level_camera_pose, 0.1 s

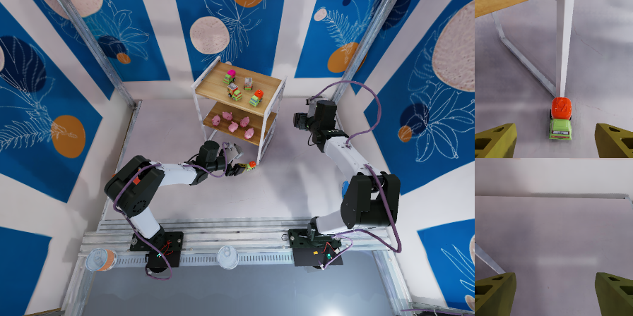R 283 639 572, -2 51 86, 100 0 3, 57. L 8 751 423, 81 44 38, 42 0 -91, 56. Camera 850, -1 87 50, 100 1 0
R571660393498551586600500503057 L502688356581544538542500409056

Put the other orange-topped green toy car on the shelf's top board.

L502688356582544537542500409055
